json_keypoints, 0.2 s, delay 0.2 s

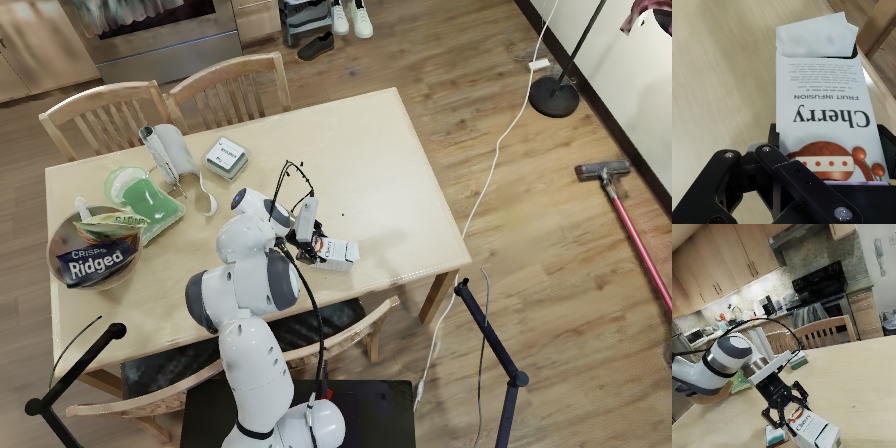R 570 -76 89, -12 -66 -75, -99 17 1, 69. Camera -100 -114 1575, 45 0 -89, -1 -100 -1
{"arm": {"points": [583.5, 2.2, 178.2, 613.4, -83.8, 88.4, 525.8, -69.0, 89.0]}}

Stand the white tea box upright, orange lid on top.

{"arm": {"points": [566.0, -65.7, 240.0, 583.8, -99.5, 123.6, 535.0, -90.9, 124.2]}}
